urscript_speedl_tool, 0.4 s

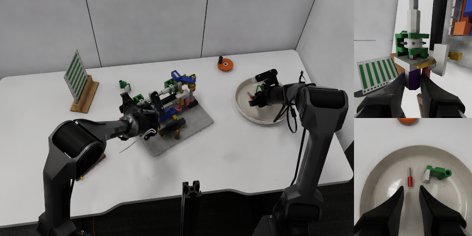R 298 997 781, -26 79 56, 90 -1 43, 25. L -159 927 668, -39 65 65, 36 76 -54, 24. Camera 1039, 0 82 57, 100 0 0

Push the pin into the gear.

speedl(in_tool([-0.001, 0.004, 0.030, 0.01, 0.01, 0.00]), a=5) # right
rq_move(187) # right
speedl(in_tool([0.000, 0.000, 0.000, 0.00, 0.00, 0.00]), a=5) # left
rq_move(255) # left
